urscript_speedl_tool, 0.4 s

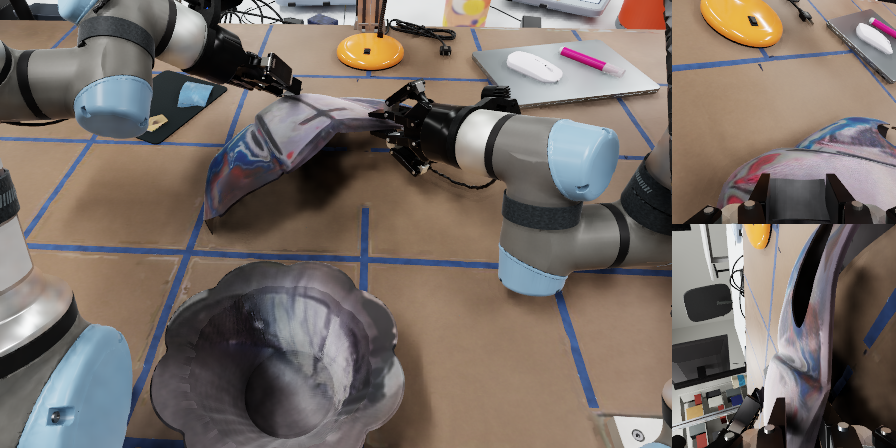R 61 394 572, -61 34 71, 13 93 -34, 22. L -83 389 664, 66 63 41, 73 -41 -55, 39. Camera 481, -1 73 68, 100 1 0

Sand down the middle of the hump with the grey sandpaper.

speedl(in_tool([0.000, 0.000, 0.000, 0.00, 0.00, 0.00]), a=5) # right
rq_move(254) # right
speedl(in_tool([-0.011, 0.035, -0.007, 0.07, 0.04, 0.10]), a=5) # left
rq_move(255) # left
